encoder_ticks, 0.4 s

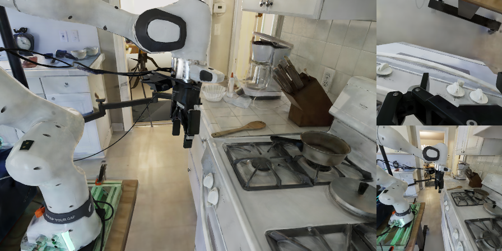R joints 4 -37 9 -146 -5 102 -5, 319 40 168, -10 -20 -98, -35 93 -15, 83. Camera 322 -496 509, 3 88 -48, 100 -2 1
2092,1622,2151,386,1993,3209,1992,83

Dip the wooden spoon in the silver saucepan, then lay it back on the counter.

2116,1697,2186,445,2039,3266,2038,83
